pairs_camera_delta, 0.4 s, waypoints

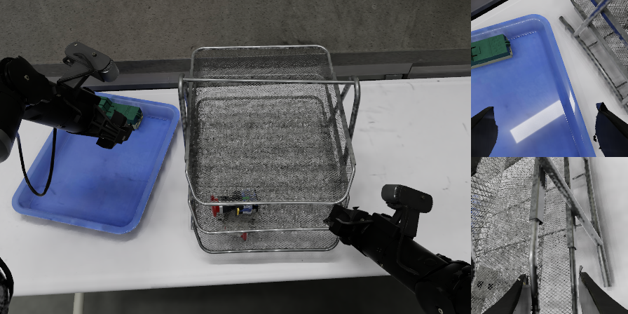R 181 97 706, -38 -31 87, 84 27 46, 36. L -210 -56 695, 26 11 96, 85 44 -28, 70. Camera 735, 0 -58 -82

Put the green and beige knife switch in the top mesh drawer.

R: position x=-2 y=+2 z=-17 rotation rx=+2.3 ry=-0.7 rz=-2.3 grip=-1 | L: position x=-45 y=-54 z=+62 rotation rx=+3.4 ry=-3.3 rz=-7.1 grip=+10
